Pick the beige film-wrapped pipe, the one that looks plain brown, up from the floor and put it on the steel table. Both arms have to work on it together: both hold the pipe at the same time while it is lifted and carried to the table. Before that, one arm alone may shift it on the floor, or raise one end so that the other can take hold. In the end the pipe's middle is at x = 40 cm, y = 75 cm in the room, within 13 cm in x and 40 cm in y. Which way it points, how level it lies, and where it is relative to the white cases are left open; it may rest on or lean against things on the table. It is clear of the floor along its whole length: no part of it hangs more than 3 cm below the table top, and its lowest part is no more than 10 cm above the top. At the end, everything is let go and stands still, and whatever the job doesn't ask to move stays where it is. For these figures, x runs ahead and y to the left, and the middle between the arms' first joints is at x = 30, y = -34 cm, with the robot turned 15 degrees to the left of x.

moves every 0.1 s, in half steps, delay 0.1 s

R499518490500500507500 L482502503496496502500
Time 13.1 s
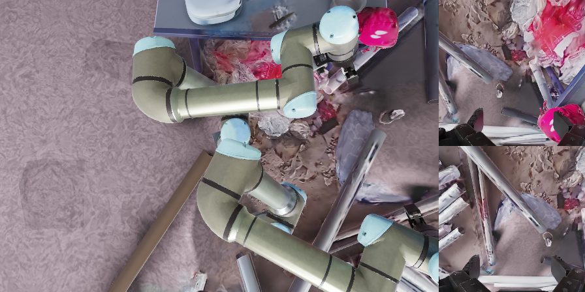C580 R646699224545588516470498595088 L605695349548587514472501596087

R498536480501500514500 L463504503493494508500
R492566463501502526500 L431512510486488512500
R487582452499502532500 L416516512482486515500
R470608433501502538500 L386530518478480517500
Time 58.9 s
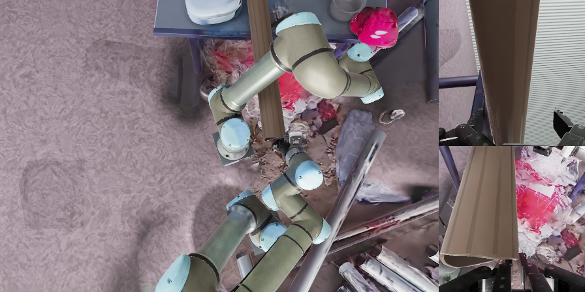C580 R566753303502583556599493507011 L570751409411492545511401504087

hold
hold
hold
R500502500498502499521
R500500500498502499521
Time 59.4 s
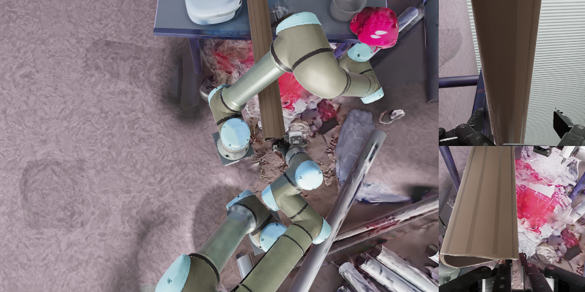C580 R566753303502583556599493507011 L570751409411492545511401504087

R500500500500500500521
R503498499500500500512
hold
hold
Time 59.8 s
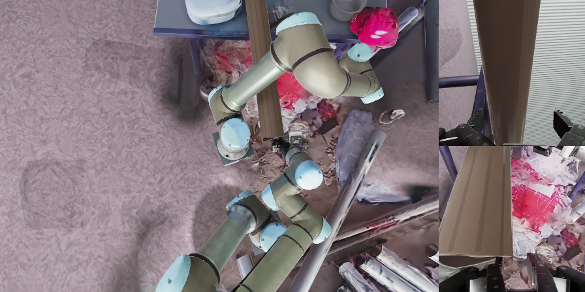C580 R566753303502583555600493507032 L570751409411492545511401504087

hold
hold
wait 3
R501494491
R500490481
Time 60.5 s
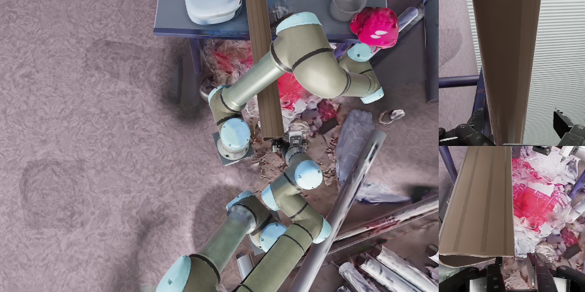C580 R567753303502583555600493507032 L570751409411492545511401504087

R501478468
R500472461
R502462457500500500521
R502460462500500500521
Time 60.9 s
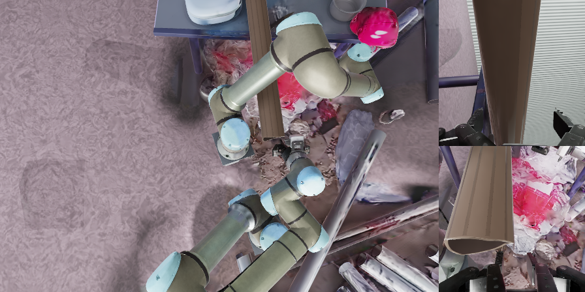C580 R567749297502584555600493507033 L570751409411492545511401504087

R502452466500500500540
R501446468500500500540
R500448477500500500534
R500456484501500498526
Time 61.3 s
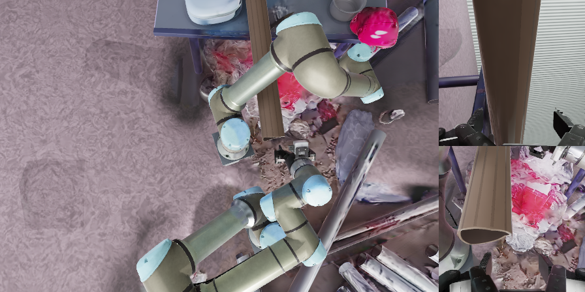C580 R567739290502584555600493506073 L570751409411492545511401504087

R500478493500500500515
R500490496
hold
hold
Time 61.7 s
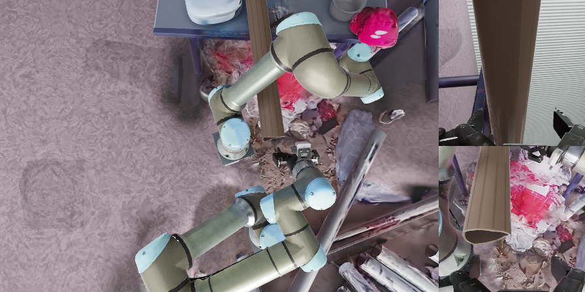C580 R567736289502584555600493506088 L570751409411492545511401504087

hold
hold
hold
hold
